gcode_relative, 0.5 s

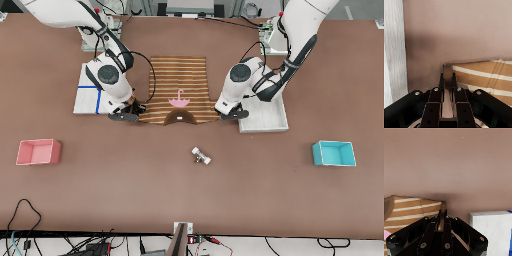R 464 -255 19, 0 -1 -100, -5 -100 1, 12. L 448 197 17, -1 2 -100, 17 -99 -2, 12. Camera 837 30 933, -31 0 -95, -2 100 0

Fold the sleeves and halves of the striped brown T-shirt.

T1 G91 G1 X0.6 Y0.7 Z0.0 A0.4 B-0.3 C0.0 S0.0
T2 G91 G1 X-0.3 Y0.0 Z-0.1 A-0.1 B-0.1 C0.0 S0.0
